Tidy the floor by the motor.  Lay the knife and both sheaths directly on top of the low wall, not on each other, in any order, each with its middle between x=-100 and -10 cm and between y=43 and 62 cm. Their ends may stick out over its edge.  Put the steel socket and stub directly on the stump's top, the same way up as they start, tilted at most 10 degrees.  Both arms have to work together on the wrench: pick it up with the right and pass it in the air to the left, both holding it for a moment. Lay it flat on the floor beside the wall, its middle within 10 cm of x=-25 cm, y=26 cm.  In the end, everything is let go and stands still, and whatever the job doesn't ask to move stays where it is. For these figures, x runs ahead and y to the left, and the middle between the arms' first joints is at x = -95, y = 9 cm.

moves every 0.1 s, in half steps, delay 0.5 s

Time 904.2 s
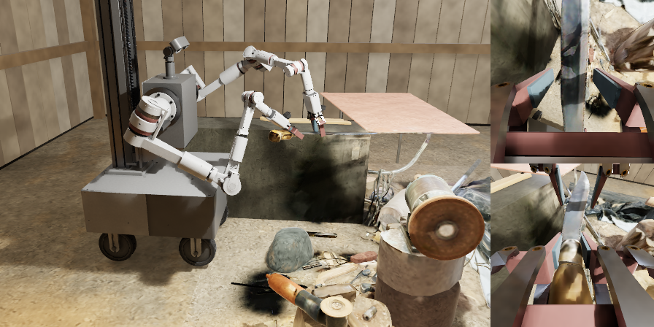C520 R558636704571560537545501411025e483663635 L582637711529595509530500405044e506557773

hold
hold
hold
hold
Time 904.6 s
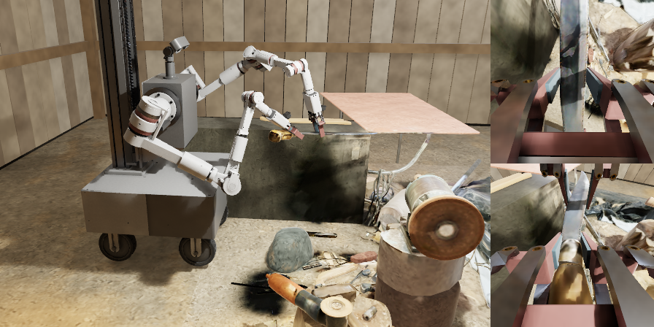C520 R558636704571560537545501411025e483663635 L582637711529595509530500405038e506557773

R500500500500498500540
R502500501500498500540
R500500500500500500534
R500502500500500500515
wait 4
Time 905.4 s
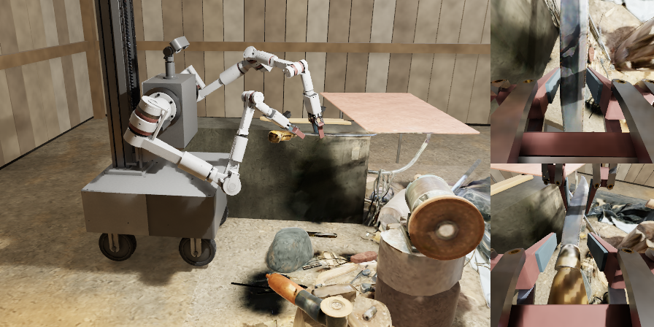C520 R559635704571559537546500411062e483663635 L581638712529595510530501404038e506557773

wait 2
R491476495
R481450491
R478428470
R475418449
R489460414e507490482
R506504386e480530459
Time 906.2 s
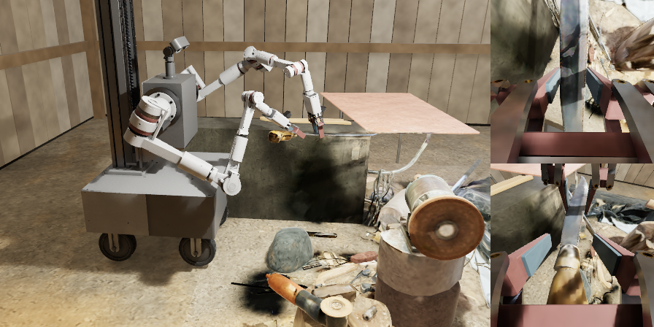C520 R557633703571560537546500411063e485660635 L581638712529595510530501404038e506557773

R511542386 Le509508508
R515558391 Le511510509
R516588414 L496500517499504502490
R518608439500502500500 L494496540500508500490
